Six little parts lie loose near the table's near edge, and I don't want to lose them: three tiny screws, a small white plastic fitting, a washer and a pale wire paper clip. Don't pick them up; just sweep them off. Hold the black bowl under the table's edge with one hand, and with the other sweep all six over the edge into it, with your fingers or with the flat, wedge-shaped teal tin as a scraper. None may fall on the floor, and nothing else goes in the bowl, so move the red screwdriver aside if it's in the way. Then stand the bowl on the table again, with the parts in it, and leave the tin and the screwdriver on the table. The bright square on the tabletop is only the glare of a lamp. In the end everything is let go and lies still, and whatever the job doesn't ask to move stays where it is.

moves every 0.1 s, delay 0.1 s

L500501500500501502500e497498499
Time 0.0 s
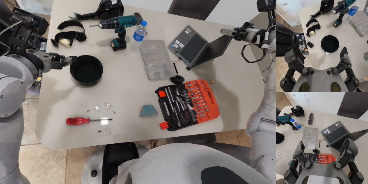C566 R627586363472555579594500533121e664604259 L460614324519557580597500477121e443626211

L501505499500504506500e491492495
L503511497499508512500e481483489
L506518494498512518500e473473486
L510526490497516521500e468463484
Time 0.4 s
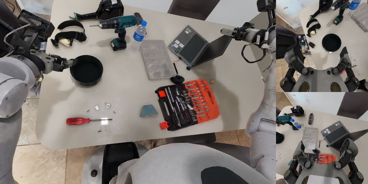C566 R627586363472555579594500533121e664604259 L461617323518559579594512469121e439621209

L515535484494521523500e467455485
L519545475490525523500e467447489
L522552465487529521500e470440494
L521558454484531519500e475437500
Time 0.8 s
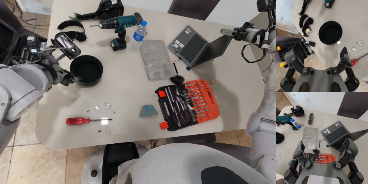C566 R627586363472555579594500533121e664604259 L468631316522572566572534440121e426603204

L517560443481530516500e481437506
L513558434479528513500e487439512
L507551429478526511500e493444517
L501542430478523508500e498452519
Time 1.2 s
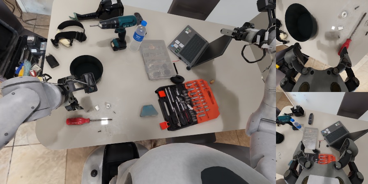C566 R627586363472555579594500533121e664604259 L475653293528590534533524409121e419579206

L497531438480518506500e501461519
L495521452485512504500e503472516
L498511471491507502500e502483510
L498504487496503501500e501493505
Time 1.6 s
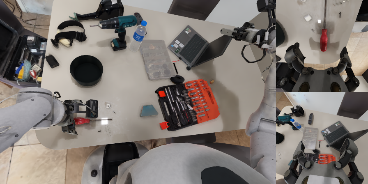C566 R627586363472555579594500533121e664604259 L475664271526596505510502401121e419565213

L500501497
hold
hold
hold
